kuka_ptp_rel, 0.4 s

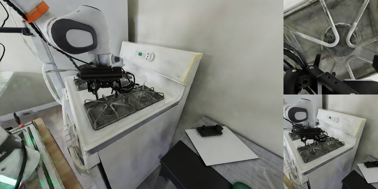R joints 1 -15 -6 -160 -1 146 -56, 373 -27 66, 0 1 -100, -79 62 0, 88. Camera 151 -411 353, 68 51 -53, 62 -78 5

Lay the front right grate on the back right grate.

PTP_REL {A1 -0.11, A2 0.07, A3 0.30, A4 0.02, A5 0.14, A6 0.03, A7 0.08}
